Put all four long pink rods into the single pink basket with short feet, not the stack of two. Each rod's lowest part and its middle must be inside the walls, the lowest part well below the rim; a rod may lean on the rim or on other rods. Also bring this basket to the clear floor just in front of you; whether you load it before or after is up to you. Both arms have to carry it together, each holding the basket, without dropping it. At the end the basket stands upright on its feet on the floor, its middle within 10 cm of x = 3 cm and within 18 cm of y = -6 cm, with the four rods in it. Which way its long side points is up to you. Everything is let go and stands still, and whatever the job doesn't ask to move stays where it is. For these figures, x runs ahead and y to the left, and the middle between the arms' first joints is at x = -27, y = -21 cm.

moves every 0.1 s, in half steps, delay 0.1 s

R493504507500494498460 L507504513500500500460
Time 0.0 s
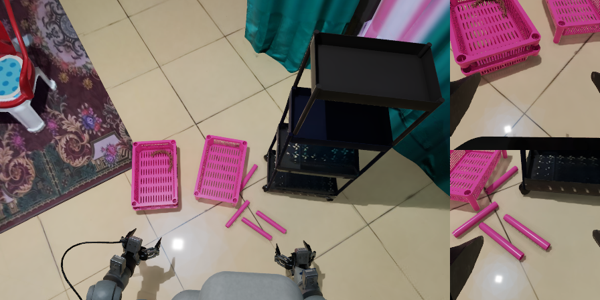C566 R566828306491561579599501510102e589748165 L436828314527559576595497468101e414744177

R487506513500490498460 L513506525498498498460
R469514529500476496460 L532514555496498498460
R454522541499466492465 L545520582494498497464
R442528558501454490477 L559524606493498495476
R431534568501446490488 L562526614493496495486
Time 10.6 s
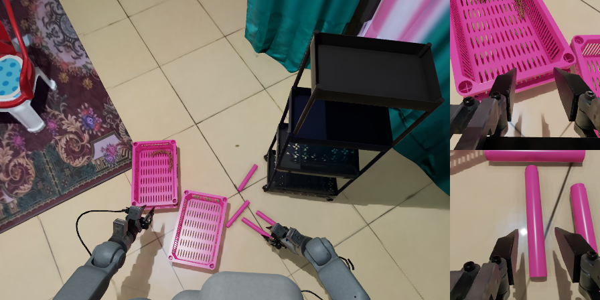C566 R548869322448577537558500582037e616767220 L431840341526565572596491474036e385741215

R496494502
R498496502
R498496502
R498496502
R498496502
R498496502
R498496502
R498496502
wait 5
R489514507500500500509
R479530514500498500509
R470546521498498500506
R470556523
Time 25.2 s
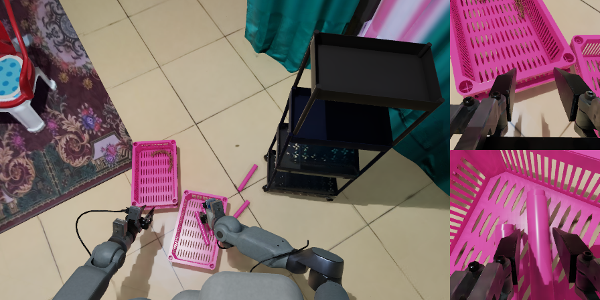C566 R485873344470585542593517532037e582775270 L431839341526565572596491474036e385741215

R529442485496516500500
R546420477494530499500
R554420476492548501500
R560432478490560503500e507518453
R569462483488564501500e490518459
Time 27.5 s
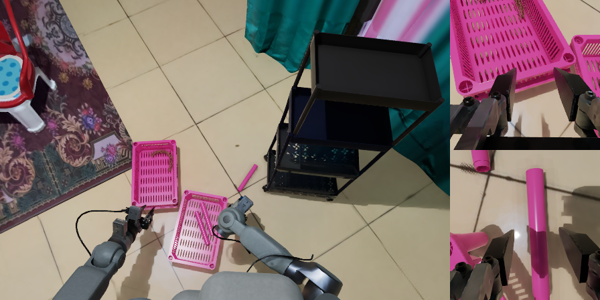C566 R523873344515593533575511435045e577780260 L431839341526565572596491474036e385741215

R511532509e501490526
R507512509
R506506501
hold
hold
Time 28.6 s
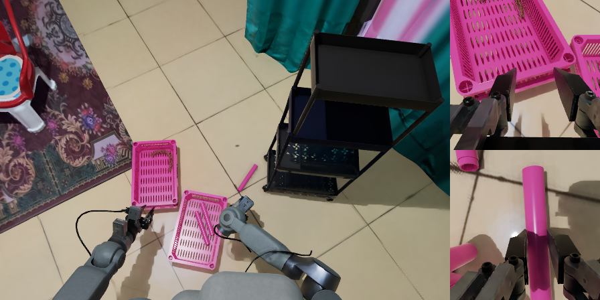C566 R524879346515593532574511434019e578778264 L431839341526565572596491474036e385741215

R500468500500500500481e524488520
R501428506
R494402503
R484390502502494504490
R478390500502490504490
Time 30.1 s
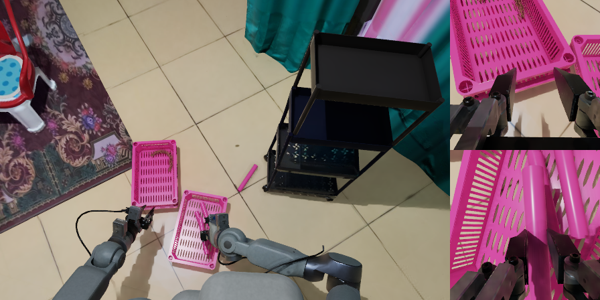C566 R482864318462589525592533522019e593772268 L431839341526565572596491474036e385741215

R476546480500486502490
R493530491
R498514502
R498504498
hold
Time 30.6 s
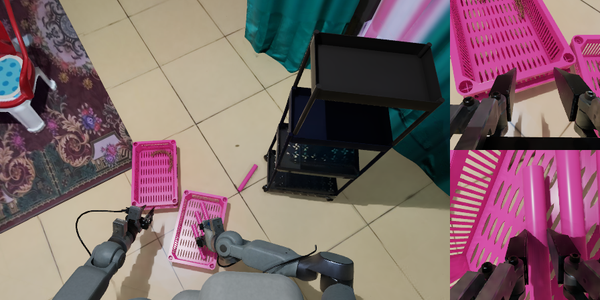C566 R478873315458588522589534531019e589773269 L431839341526565572596491474036e385741215

hold
hold
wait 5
R498500500500500500519
R498500500500500500520
R504486502500502500517
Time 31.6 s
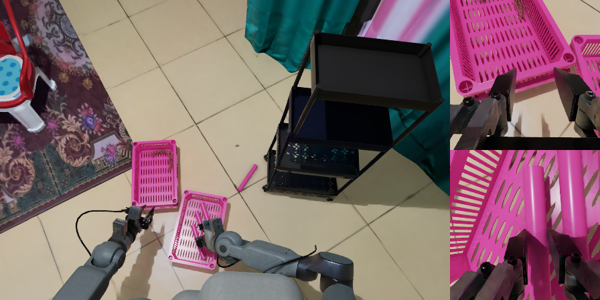C566 R477873315458588521589534531032e590773268 L431839341526565572596491474036e385741215

R513474505500502500505
R537442524500514498500
R561420544500524496500
R574422573502536498500
R582440592502544496500
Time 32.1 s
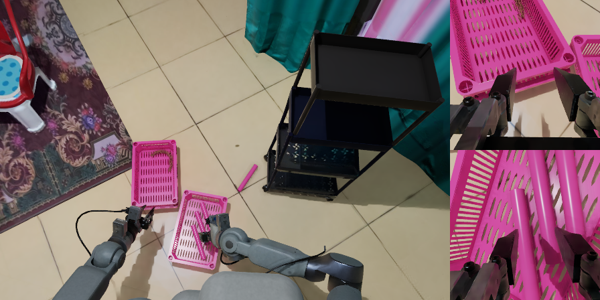C566 R488860322465590527593532516037e595772267 L431839341526565572596491474036e385741215

R589470601499548494500
R585488606499548494500
R592500607499550492500
R588500609499550492500e469510507
R586502610499548492500e461510514
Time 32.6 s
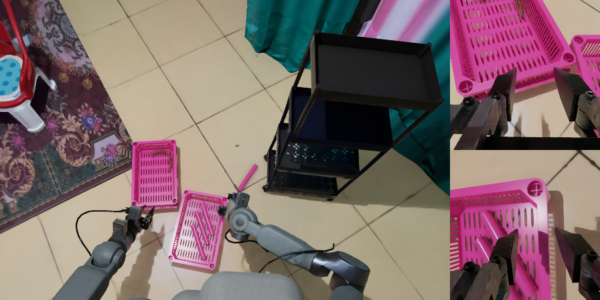C566 R510855348485591538593526475037e594771269 L431839341526565572596491474036e385741215

R587508605499550492500
R576530597499540492500
R559548588499530494500
R540548558498520496500
R528536533498510498500
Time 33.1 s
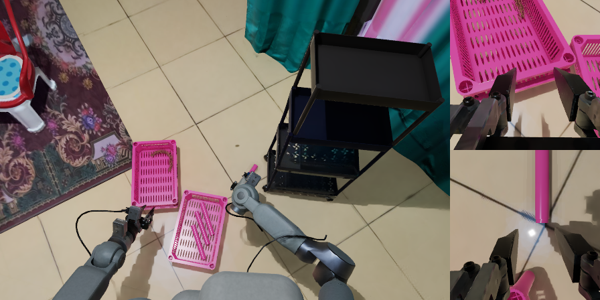C566 R525863369502592539582521447037e585772274 L431839341526565572596491474036e385741215

R514518515
R507506507
R500500504
R500498504
hold
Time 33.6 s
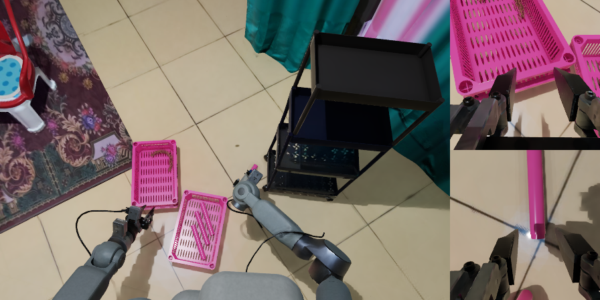C566 R527865371502592539582521446037e582772276 L431839341526565572596491474036e385741215

hold
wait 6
R505518506500502500509
R507536509500504500509
R506556515500504498506
R504564524
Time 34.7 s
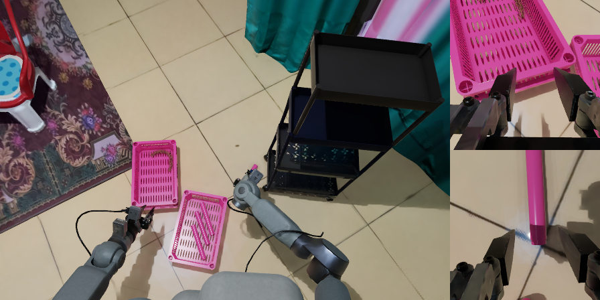C566 R527869373502592539581522445045e580772276 L431839341526565572596491474036e385741215

R508552517
R513536509
R506516503
R498504500e501494510
Re505494508
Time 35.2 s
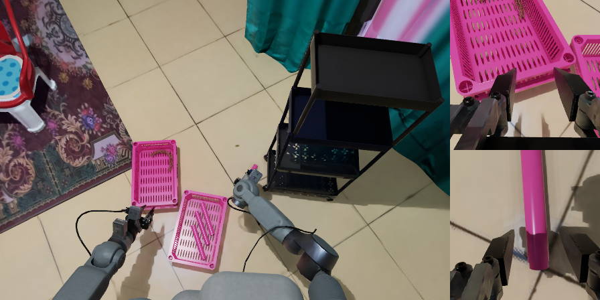C566 R527878376503592539580521444045e574771280 L431839341526565572596491474036e385741215

hold
R506502499
R504502500
hold
hold
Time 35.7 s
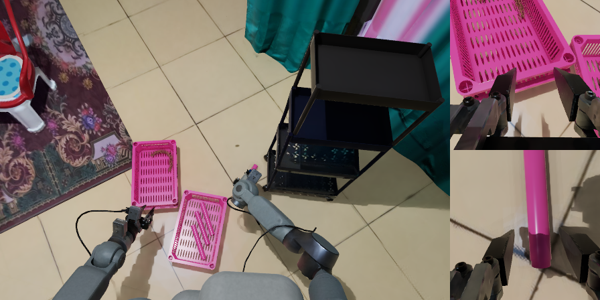C566 R528878376503592539581521445045e574770280 L431839341526565572596491474036e385741215

hold
R500500500500500500460
R500500500500500500460
R500500500500500500466
R500500500500500500481
R498484496500498500481
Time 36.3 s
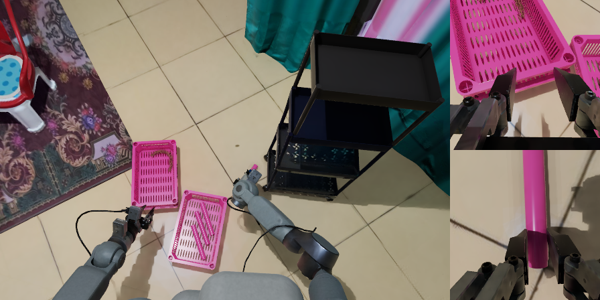C566 R528878376503592539581521445019e576770280 L431839341526565572596491474036e385741215

R495466492500498500481e532492503
R470430467500488504490e561494490
R450396447502476504490
R419400414503464508490
R398418390503456510490
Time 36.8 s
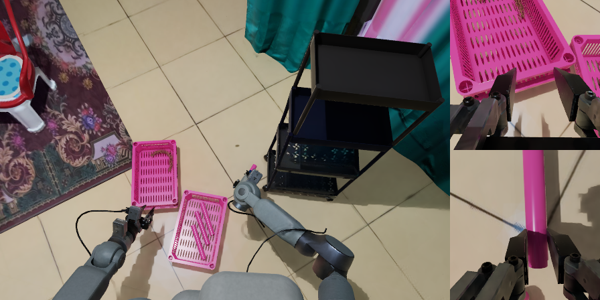C566 R524864369499592539586521453019e586769278 L431839341526565572596491474036e385741215

R399456376501454510490
R403480375501454510490
R406494373501456508490e514518456
R409496375499456506490e506520459
R406502373499456508490
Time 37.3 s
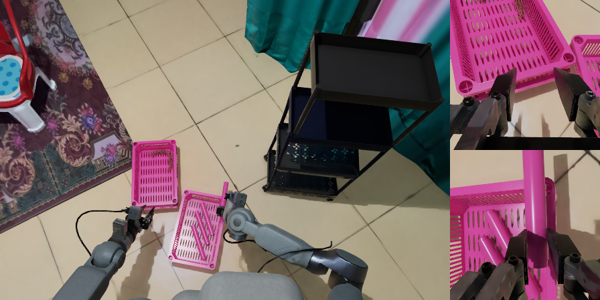C566 R499856336476591535596528492019e595771268 L431839341526565572596491474036e385741215

R409506377501456508490
R408538373499456506490
R405562377499458506490
R425572399498468504490e461524478
R450568425498478502490e463522478
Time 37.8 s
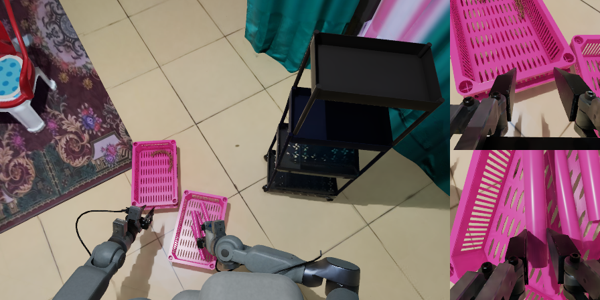C566 R476866308460588524590534527019e592774264 L431839341526565572596491474036e385741215

R474548461498488500490
R488532481
R496514496
R496504496
R494498497
